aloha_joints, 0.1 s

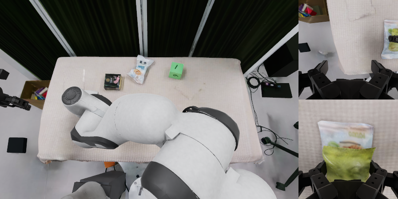R joints 32 40 24 -106 -23 143 26, 363 287 38, -1 4 -100, -2 -100 -4, 79. L joints 9 -20 29 -143 12 125 -13, 336 523 267, 1 1 -100, -4 -100 -1, 85. Camera 192 1 853, 35 3 -94, 9 -100 0
[0.164, -0.353, 0.499, -2.496, 0.211, 2.182, -0.229, 1.00, 0.566, 0.707, 0.426, -1.842, -0.407, 2.498, 0.452, 0.92]

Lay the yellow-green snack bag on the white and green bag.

[0.164, -0.353, 0.499, -2.496, 0.211, 2.182, -0.229, 1.00, 0.566, 0.707, 0.426, -1.842, -0.407, 2.499, 0.452, 1.00]
